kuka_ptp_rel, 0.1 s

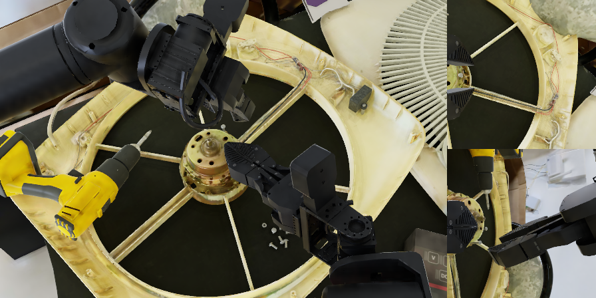R joints -54 -8 52 -63 -31 21 45, 560 208 135, 10 92 -37, 99 -13 -4, 0. L joints -74 44 -58 -77 143 47 86, 604 260 161, 33 9 -94, 28 -96 0, 33. Camera 261 -27 848, 36 31 -88, 67 -74 1

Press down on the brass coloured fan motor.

R: PTP_REL {A1 -0.02, A2 0.10, A3 0.04, A4 0.35, A5 0.05, A6 -0.28, A7 0.07}
L: GRIP(31.6)
